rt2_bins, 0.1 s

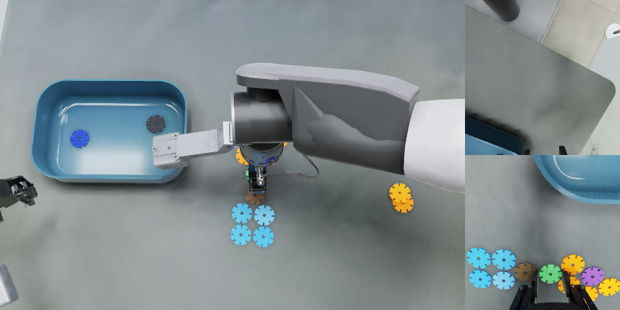R 355 -7 18, 0 0 -100, 100 4 0, 32. L 269 327 123, 0 0 -100, -46 89 0, 40. Camera 147 -3 864, 27 4 -96, 4 -100 -3

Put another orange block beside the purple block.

0 128 120 137 127 128 126 107 128 128 128 128 128 128 106
